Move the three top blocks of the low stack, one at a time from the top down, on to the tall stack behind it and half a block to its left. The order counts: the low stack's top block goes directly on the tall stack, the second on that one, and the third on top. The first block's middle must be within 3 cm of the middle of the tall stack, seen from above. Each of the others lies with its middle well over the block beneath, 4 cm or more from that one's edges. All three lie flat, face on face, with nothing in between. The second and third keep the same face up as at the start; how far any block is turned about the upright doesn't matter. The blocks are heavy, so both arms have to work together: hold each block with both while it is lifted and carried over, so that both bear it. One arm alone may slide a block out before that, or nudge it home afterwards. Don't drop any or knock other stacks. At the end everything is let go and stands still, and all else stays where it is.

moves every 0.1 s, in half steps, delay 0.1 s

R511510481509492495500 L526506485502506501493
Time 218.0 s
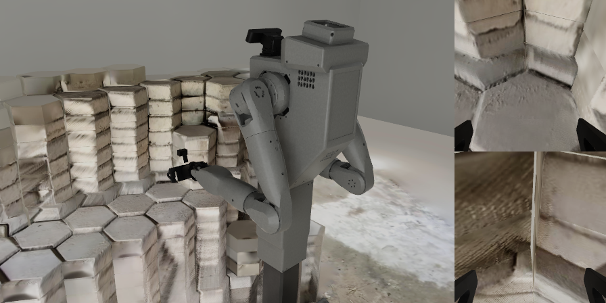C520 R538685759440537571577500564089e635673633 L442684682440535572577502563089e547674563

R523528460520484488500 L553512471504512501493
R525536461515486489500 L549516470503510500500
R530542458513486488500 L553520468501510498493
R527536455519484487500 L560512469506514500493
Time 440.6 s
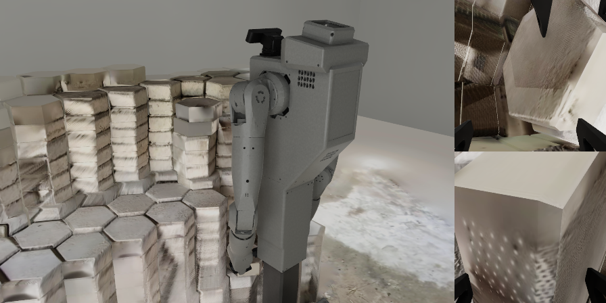C520 R542821705428562531443421524091e606683670 L519799681508544589541580457089e524681578

R521520497496502489500
R521520494495500488500
R519518493495500488500
R521520494495500488500
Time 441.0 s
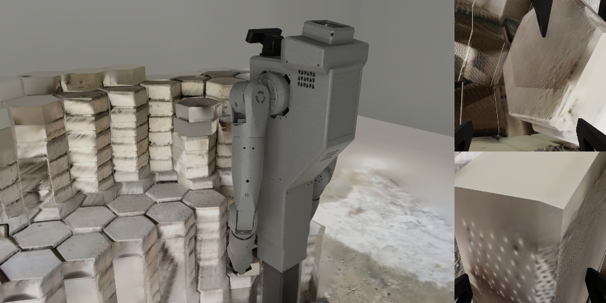C520 R542821705427562531443421524091e605683670 L519799681508544589541580457089e524681578

R521520494496500489500
R521520494496500489500
R519520495496500489500
R519518495495500488500
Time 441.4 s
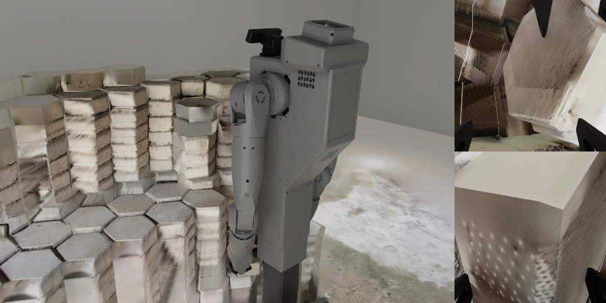C520 R542821705427561531444421524091e605683670 L519799681508544589541580457089e524681578

R521518494495500488500
R524520494495500488500
R519520495496500489500
R519520495496500489500
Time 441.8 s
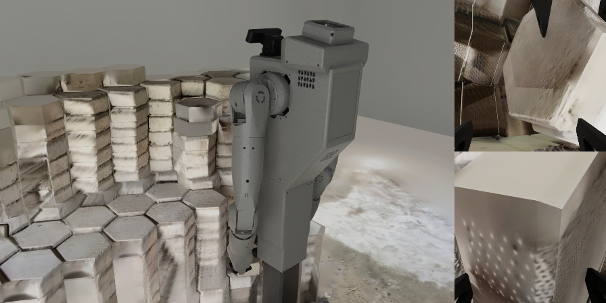C520 R542821705428562531443421525091e606683670 L519799681508544589541580457089e524681578

R519520495496500489500
R519518495496500489500
R519518495495500488500
R522520495495500488500
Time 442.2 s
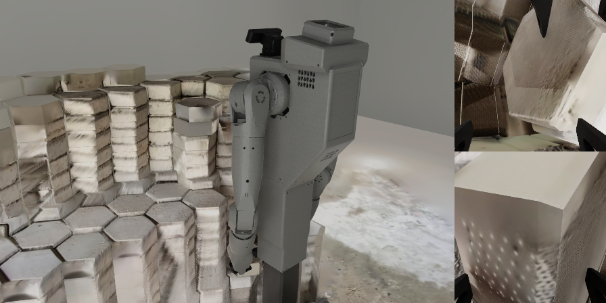C520 R542821705427562531444421524091e605683670 L519799681508544589541580457089e524681578

R522520495496500489500
R519518495496500489500
R519518495496500489500
R522520495495500488500
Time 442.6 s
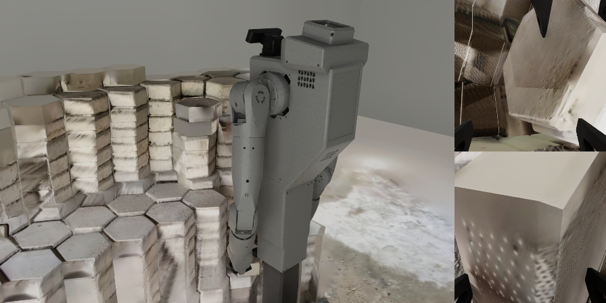C520 R542821705427562531443421524091e605683670 L519799681508544589541580457089e524681578

R521520494496500489500
R521520494496500489500
R521518497496500489500
R519518495495500488500
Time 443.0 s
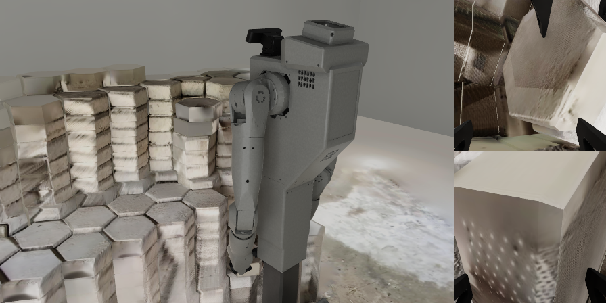C520 R542821705427561531444421524091e605683670 L519799681508544589541580457089e524681578

R521520494495500488500
R521520497496502489500
R519518495496500489500
R521518494496500489500
